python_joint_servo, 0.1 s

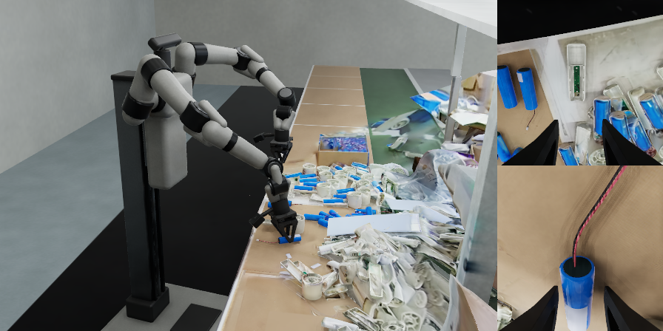R joints -63 21 -85 -55 -112 -43 0, 516 -175 17, 27 -4 -96, -60 78 -20, 37. L joints -73 55 -80 -97 -41 -49 -51, 378 188 141, 0 0 -100, -1 100 0, 36. Camera 926 -1647 823, -33 88 -34, 94 35 0
right.servo_j([-1.093, 0.363, -1.482, -0.968, -1.949, -0.747, 0.001])
right.gripper.move(0.037)
left.servo_j([-1.269, 0.954, -1.398, -1.691, -0.707, -0.848, -0.898])
left.gripper.move(0.036)

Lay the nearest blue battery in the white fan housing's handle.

right.servo_j([-1.094, 0.366, -1.482, -0.971, -1.957, -0.738, 0.002])
right.gripper.move(0.038)
left.gripper.move(0.038)
